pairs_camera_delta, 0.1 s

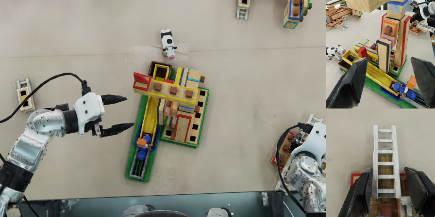R 369 81 914, 40 -38 84, 86 47 -19, 43. L -80 9 769, 91 -16 37, 29 91 -29, 56. Camera 928, 0 -31 -95

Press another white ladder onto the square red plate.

R: position x=-4 y=+0 z=-1 rotation rx=-0.1 ry=-1.4 rz=-0.2 grip=+2 | L: position x=-7 y=+0 z=+4 rotation rx=-0.5 ry=-0.7 rz=-2.1 grip=-1
